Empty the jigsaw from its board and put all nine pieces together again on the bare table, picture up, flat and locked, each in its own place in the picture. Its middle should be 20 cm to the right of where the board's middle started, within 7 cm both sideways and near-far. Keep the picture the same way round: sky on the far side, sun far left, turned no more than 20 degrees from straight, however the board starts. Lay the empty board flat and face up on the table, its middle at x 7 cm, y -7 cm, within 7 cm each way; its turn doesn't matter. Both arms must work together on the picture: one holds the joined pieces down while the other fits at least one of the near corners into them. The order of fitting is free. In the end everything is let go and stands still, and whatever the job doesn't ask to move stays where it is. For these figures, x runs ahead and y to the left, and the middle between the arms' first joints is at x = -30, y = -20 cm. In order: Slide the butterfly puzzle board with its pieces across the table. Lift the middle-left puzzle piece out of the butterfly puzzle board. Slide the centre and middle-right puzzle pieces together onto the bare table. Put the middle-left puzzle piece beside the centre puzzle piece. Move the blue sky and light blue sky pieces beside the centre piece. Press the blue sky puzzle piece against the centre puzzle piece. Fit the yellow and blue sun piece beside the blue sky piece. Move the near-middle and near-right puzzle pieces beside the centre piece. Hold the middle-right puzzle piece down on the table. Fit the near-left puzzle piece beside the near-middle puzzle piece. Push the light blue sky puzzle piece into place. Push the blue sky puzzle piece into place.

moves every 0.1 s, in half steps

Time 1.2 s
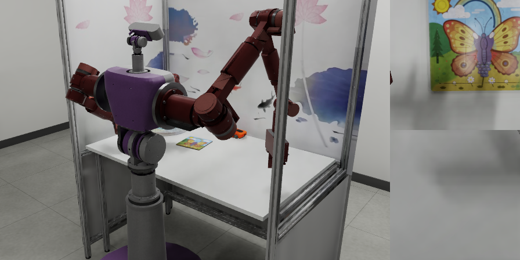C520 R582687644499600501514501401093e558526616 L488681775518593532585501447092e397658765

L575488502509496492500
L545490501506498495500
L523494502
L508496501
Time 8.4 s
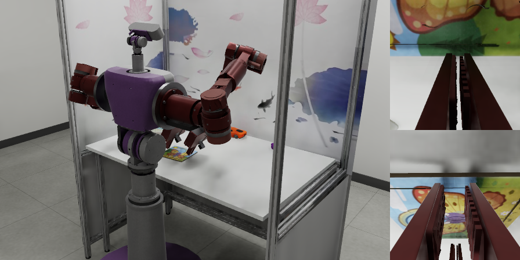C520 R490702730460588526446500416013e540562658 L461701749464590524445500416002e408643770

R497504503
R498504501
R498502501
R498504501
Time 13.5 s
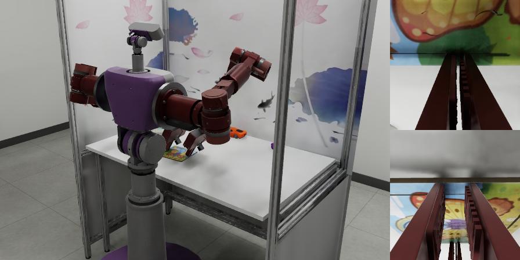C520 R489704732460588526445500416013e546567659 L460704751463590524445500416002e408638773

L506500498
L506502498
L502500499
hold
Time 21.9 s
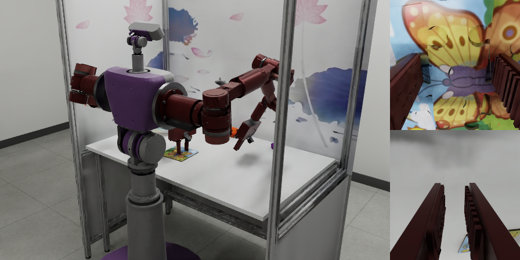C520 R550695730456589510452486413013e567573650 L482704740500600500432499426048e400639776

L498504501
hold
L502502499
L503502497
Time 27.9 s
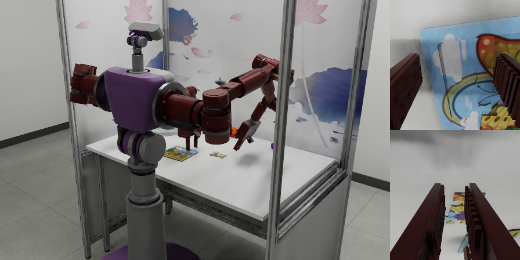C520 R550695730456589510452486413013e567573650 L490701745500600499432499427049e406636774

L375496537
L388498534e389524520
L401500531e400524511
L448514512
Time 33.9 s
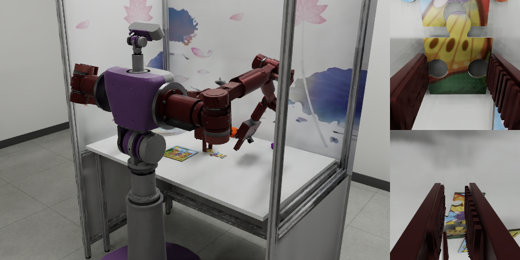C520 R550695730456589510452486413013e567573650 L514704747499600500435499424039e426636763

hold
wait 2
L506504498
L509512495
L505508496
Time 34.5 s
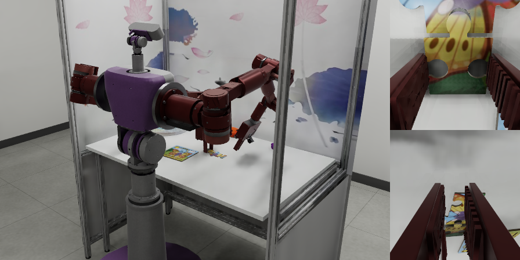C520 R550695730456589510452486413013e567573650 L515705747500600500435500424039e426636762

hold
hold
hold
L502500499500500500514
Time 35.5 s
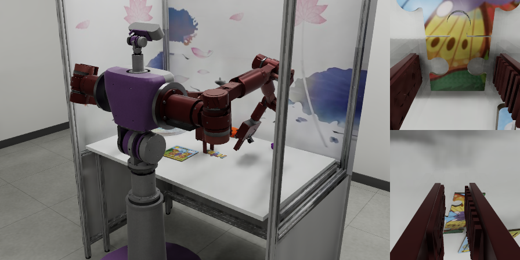C520 R550695730456589510452486413013e567573650 L515705747500600500435500424049e427636762

L497474503
L459480511498496501487
L421490521498490501487
L395496528500488500479
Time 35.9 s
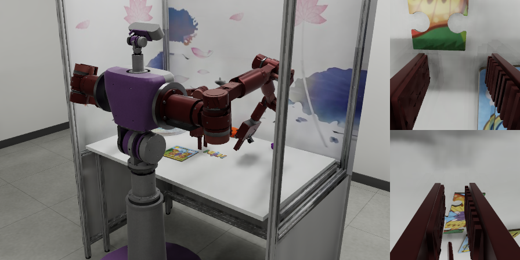C520 R550695730456589510452486413013e567573650 L505701749500600499438499421032e417637768

L379498533500488500482
L391498529500488500483
L401500528498488501487
L448514512498494501495
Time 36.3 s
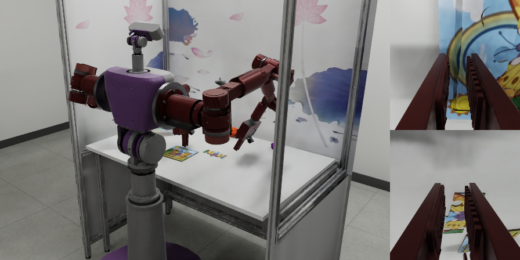C520 R550695730456589510452486413013e567573650 L483701755499600499445499416010e398642775

L493526498e492522491
L503516495e502516490
L500504497
hold
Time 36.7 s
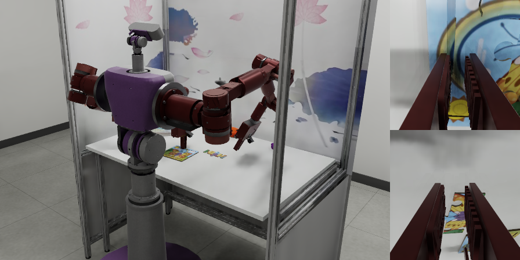C520 R550695730456589510452486413013e567573650 L482704754499600499445498416009e397644774

hold
L504486502500502500500
L508472506500506500500
L514492501500506500500
L517516496500504500500
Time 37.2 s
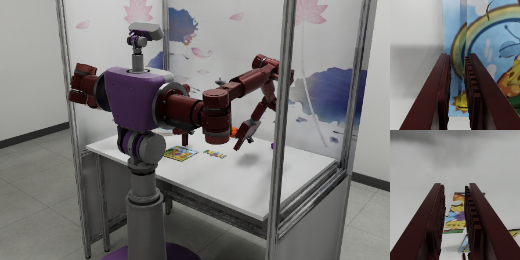C520 R550695730456589510452486413013e567573650 L485701755499600499443499418009e398642775

L510512497
hold
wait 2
L499504498
L500508497
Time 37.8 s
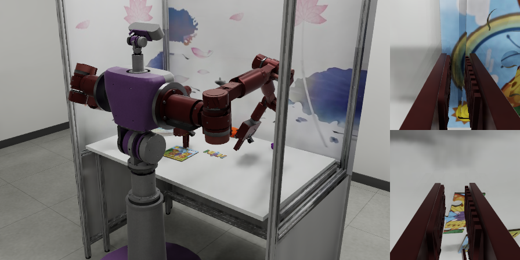C520 R550695730456589510452486413013e567573650 L486703755499600499442498418009e399643774

L502510496
L500510497
L500508497
L502508499
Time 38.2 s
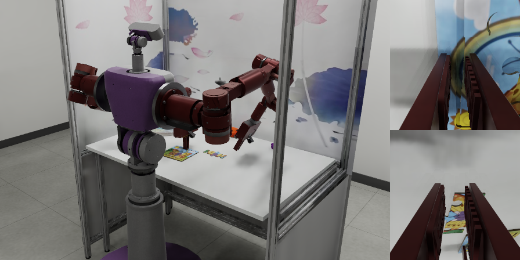C520 R550695730456589510452486413013e567573650 L486705754499600499442498419009e399644774

L500508500
L500506500
L500504500
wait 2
L500502497500500500505
L499502496500500500505
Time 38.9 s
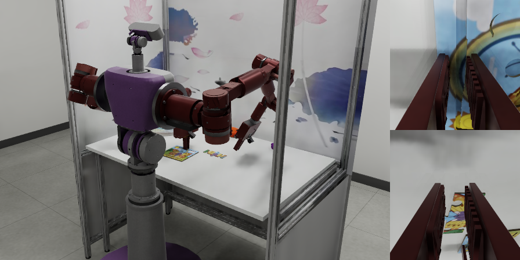C520 R550695730456589510452486413013e567573650 L486705754499600499442499419011e399644773

L497502497
L497502497500500500506
L496502495500500500506
L496502495
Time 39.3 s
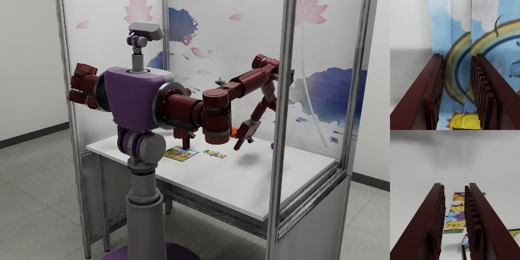C520 R550695730456589510452486413013e567573650 L486705753500600500442500419018e399644773

L496502495500500500506
L498502494500500500506
L498502494
hold
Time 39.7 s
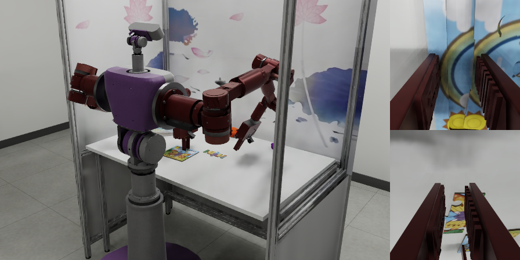C520 R550695730456589510452486413013e567573650 L486705753500600500442500419024e399645773

hold
hold
hold
L500500500
hold
L500498500
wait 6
L499488496
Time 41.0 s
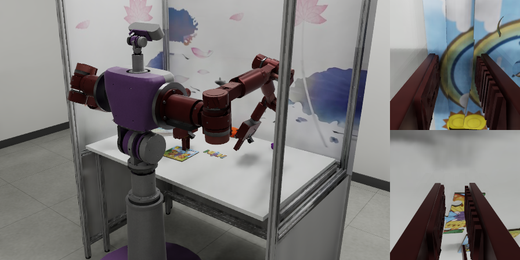C520 R550695730456589510452486413013e567573650 L485705752499600499442499419024e399644773

L498478491
L491474471502498499522
L483476449503498497522
L494498461502500499508
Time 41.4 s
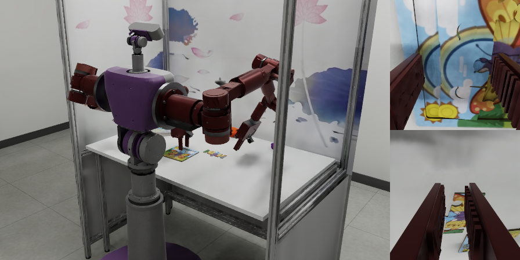C520 R550695730456589510452486413013e567573650 L483701746500600500443500418046e399644773

L509518482
L508514494
L502504499
hold
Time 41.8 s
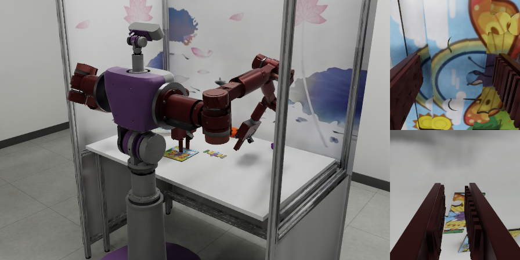C520 R550695730456589510452486413013e567573650 L484703744500600500443500418048e400645772

hold
L502500499
L503502497
L503502497
L503502497
L503504497
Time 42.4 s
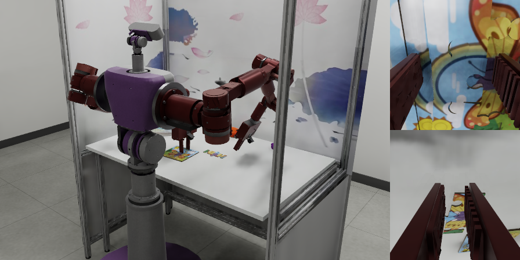C520 R550695730456589510452486413013e567573650 L484703744500600500443500418048e401646772

L503504497
L503504497
L503502497
hold
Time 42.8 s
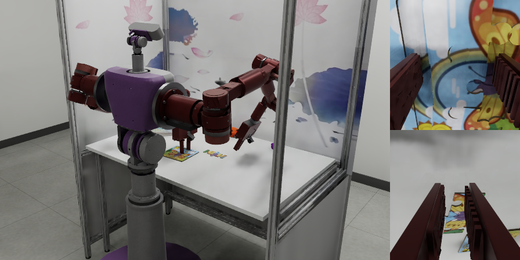C520 R550695730456589510452486413013e567573650 L485704743500600500443500418048e401646772

L500502500
L500504500
L498506501
hold
L500502500
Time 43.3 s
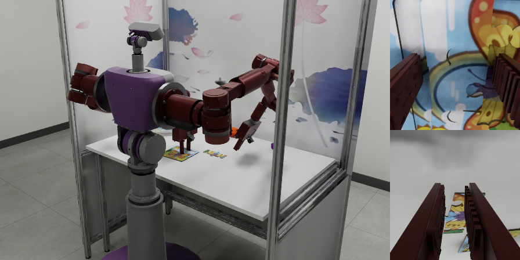C520 R550695730456589510452486413013e567573650 L485705743500600500443500418048e401646771

L502502499
L502502499
L500504500
L498504501
L500504500
L502504499
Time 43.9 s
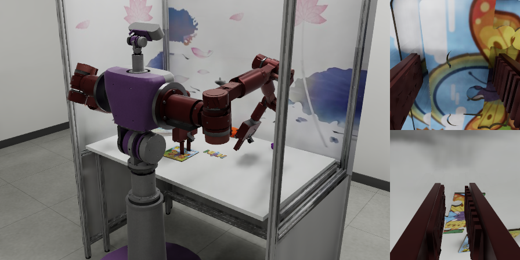C520 R550695730456589510452486413013e567573650 L485706743500600500443500418048e401646771

L502504499
hold
hold
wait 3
L500500500500500500486
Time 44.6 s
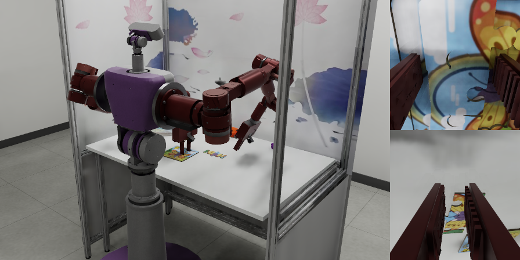C520 R550695730456589510452486413013e567573650 L485706743500600500443500418044e401647771

L500500500500500500486
L502500499500500500495
L500500500500500500495
L500500500500500500495
L500500500500500500505
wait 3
L500488500
L500474500
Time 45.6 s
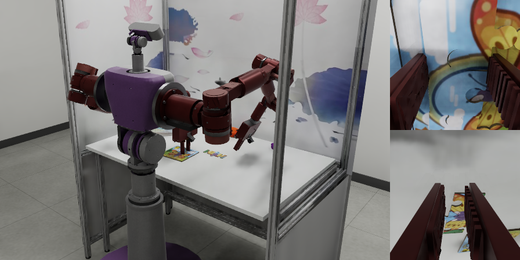C520 R550695730456589510452486413013e567573650 L485705743500600500443500418039e403646771

L541478502500502500500
L580484506500504500500
L607490507500504500500
L623494507500506500500
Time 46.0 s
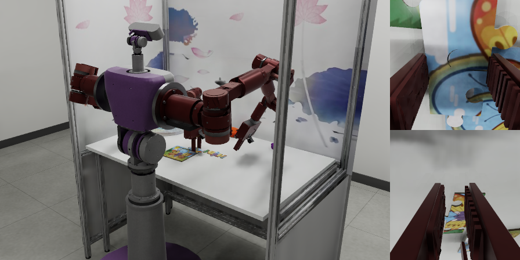C520 R550695730456589510452486413013e567573650 L503702745499600500441500419039e417640767

L630492506502506499500
L627492506500506500500
L607498507500504500500
L591500497499504498500
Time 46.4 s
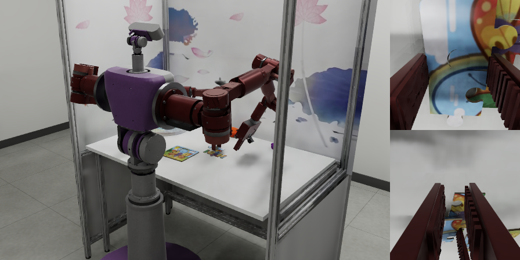C520 R550695730456589510452486413013e567573650 L528702747500600500437500422039e437632755

L558510491
L524522488
L509512489
L503502497
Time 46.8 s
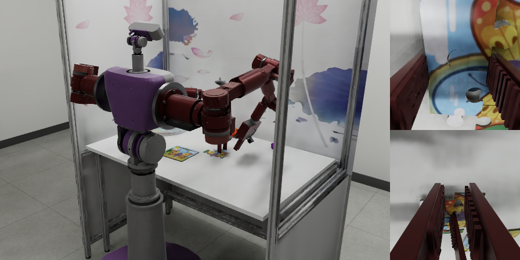C520 R550695730456589510452486413013e567573650 L533704745500600500437500423039e443631749

hold
hold
hold
L502504496
L503510495
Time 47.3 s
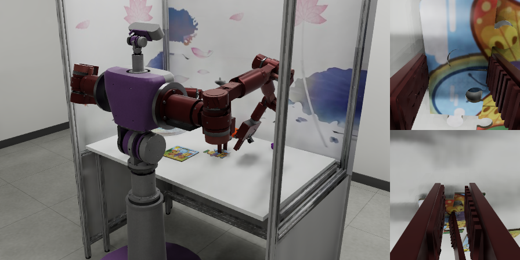C520 R550695730456589510452486413013e567573650 L534705745500600500437500423039e443631748

L503506497
hold
hold
hold
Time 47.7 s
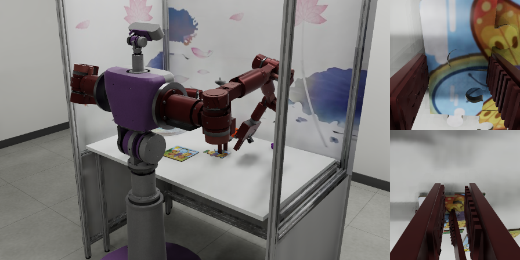C520 R550695730456589510452486413013e567573650 L534705745500600500437500423039e443631748

L500500500500502500514
L500500500500502500509
hold
hold
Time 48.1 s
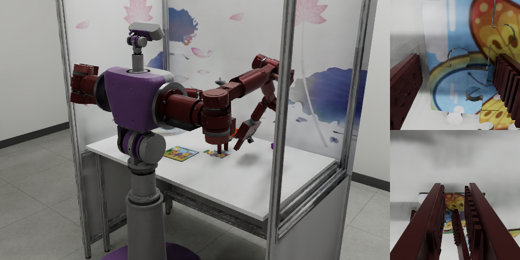C520 R550695730456589510452486413013e567573650 L534705745500600500436500423049e443631748

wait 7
L494494500500500500493
L489488499501500502493
L480490501500498500478
L472494500500500500480
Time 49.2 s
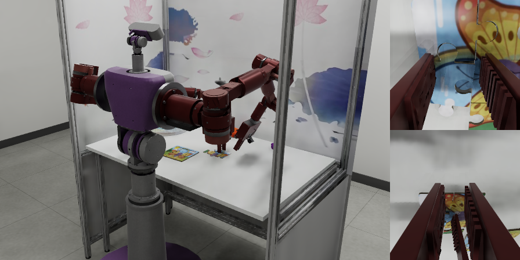C520 R550695730456589510452486413013e567573650 L531703743500600500436500423028e441631750

L473496502500500500481
L476498502500498500485
L487498503500500500494e487494516
L497500500e496492508
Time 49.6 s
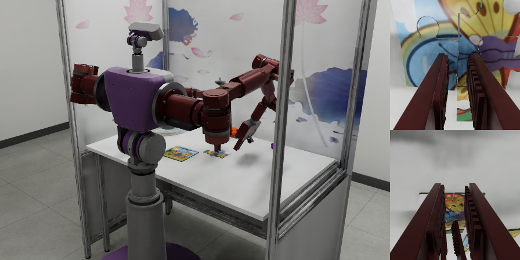C520 R550695730456589510452486413013e567573650 L527703744499600500436500423011e438632754

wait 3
L500502500
L500504500
L502504499
hold
L500504500
L500504503
L500504503
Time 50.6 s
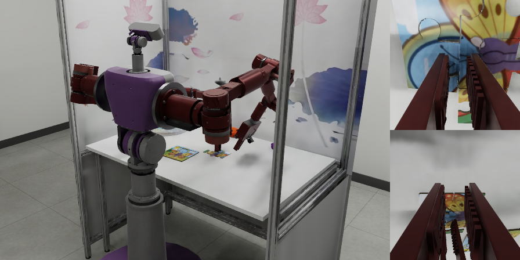C520 R550695730456589510452486413013e567573650 L527704744500600500436500423011e438632754

L498504501
L500504500
L500504497e501490504
Le501490504
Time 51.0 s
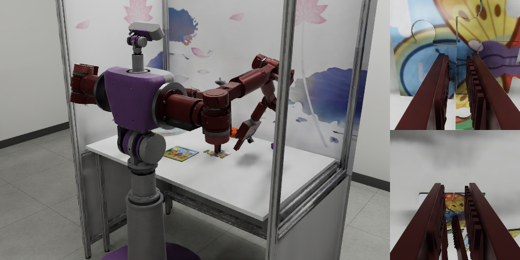C520 R550695730456589510452486413013e567573650 L527705743499600500436499423011e438632754

L500502503
L500504503
L500504503
L500504500
L500504497
hold
L500502500
L498504501
L500504503
L500500500
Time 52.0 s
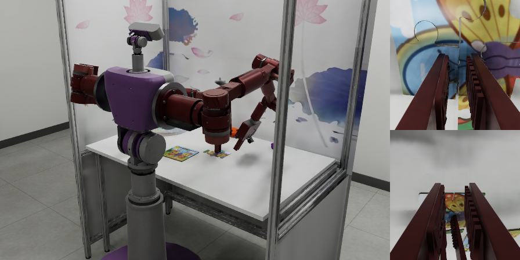C520 R550695730456589510452486413013e567573650 L528705744500600500436500423011e438631755

L500500500
L500500500
L500498500
hold
hold
L500504500
hold
hold
L500502500
hold
L500502500
L500504500
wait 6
L500500500
hold
L500498500
hold
L499496498
hold
hold
hold
hold
hold
L506494500500500500506
L508486501500500500506
L520492499500500500522
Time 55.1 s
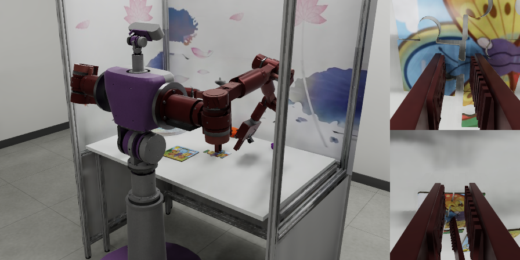C520 R550695730456589510452486413013e567573650 L528704745500600500436500423024e439630754

L528500500500500500520
L527502501500500500519
L524502498500500500514
L514502498
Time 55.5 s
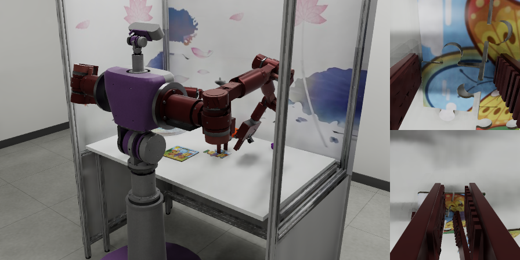C520 R550695730456589510452486413013e567573650 L534705745499600500436499423050e443629749

hold
hold
hold
hold
L494492502500500500492
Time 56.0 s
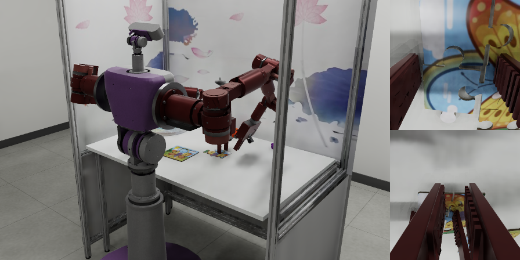C520 R550695730456589510452486413013e567573650 L534705744500600500436500423048e443629749

L488486502500500500492
L481492503500500500478
L474496503500500500480
L475498505500500500480
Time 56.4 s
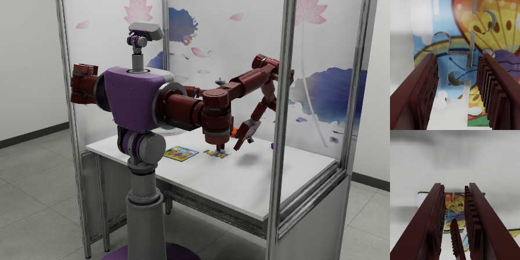C520 R550695730456589510452486413013e567573650 L531703744500600500436500423026e441629752

L478500505500500500484
L488500502500500500494
hold
hold
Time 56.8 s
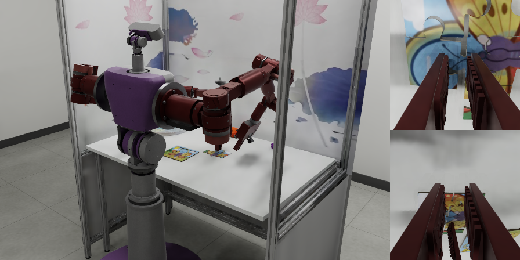C520 R550695730456589510452486413013e567573650 L528703745500600500436500423011e438630755

hold
L500502500
L502504499
L502504499
hold
L501504502
L500506503
L498504501
hold
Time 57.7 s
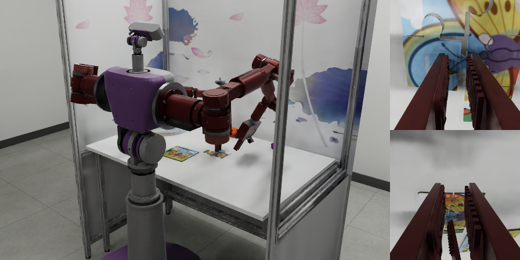C520 R550695730456589510452486413013e567573650 L528704745500600500436500423011e438630755

L500504500
L502504499
Le501490504
L500504500e500490506
